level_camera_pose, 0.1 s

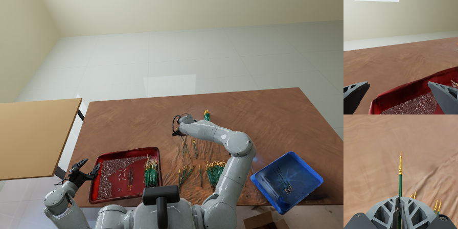R 30 1003 672, -17 90 39, 91 -1 41, 4. L -487 934 441, 28 28 92, 96 1 -30, 79. Camera 1152, -2 76 65, 100 3 0
R507751418483590539591499541004 L378734360528528592596501470079

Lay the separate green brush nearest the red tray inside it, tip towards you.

R497748417478588542585495553000
